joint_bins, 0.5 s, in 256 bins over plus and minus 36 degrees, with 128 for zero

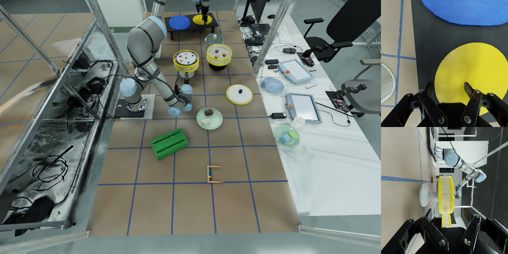R joints 62 -64 124 -59 -28 88, 399 -168 132, 0 100 0, 0 0 100, 88. L joints -53 -118 -90 -59 94 -152, 588 683 115, -1 8 -100, -18 98 8, 88. Camera 424 -1125 998, 0 49 -87, 100 -1 -1

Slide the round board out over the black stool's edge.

128 128 128 128 128 128 255 136 124 134 126 128 136 255
